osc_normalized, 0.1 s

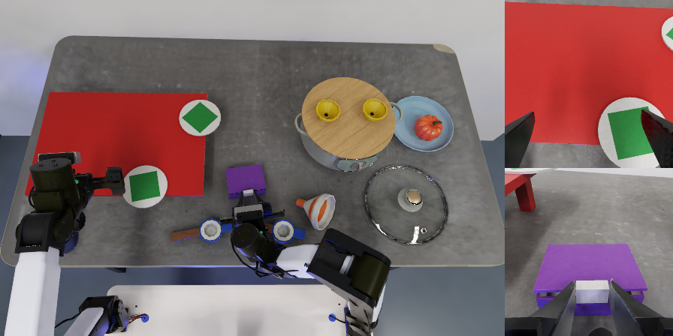R 310 -24 60, 93 12 -35, 13 -99 1, 26. L 299 319 243, 70 5 -71, 7 -100 0, 87. Camera -1 -3 993, 38 -3 -92, -1 -100 3

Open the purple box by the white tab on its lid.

[0.013, 0.000, 0.033, -0.009, 0.104, -0.002, 0.66, 0.000, 0.000, 0.000, 0.000, 0.000, 0.000, -1.00]
